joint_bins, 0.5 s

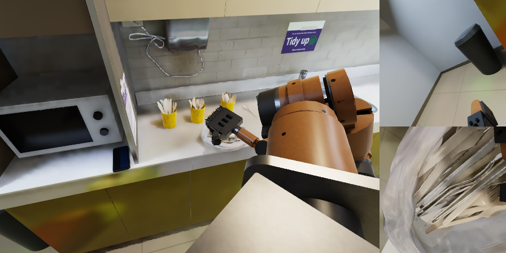R joints 62 -73 93 81 -123 -44 -46, 532 -677 29, 16 -19 -97, -74 63 -24, 5, tips -98 -84 138, -81 -92 138, -52 -100 130, -37 -90 43, -19 -109 34. L joints -83 -73 -134 34 -72 -84 40, 565 510 -243, 86 31 -41, 31 -95 -8, 151, tips -95 46 167, -183 208 116, -160 232 110, -37 91 43, -19 109 34. Torso joints 606. Base. Head -45 38. Camera 77 -41 686, 56 -55 -61, -71 -71 -1

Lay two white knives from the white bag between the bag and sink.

127 128 129 132 130 130 126 8 128 128 128 128 128 128 128 128 128 128 128 128 128 128 128 128 128 128 128 128 128 128 255 128 128 128 128 128 128 128 128 128 128 128 128 128 128 128 128 128 128 128 128 128
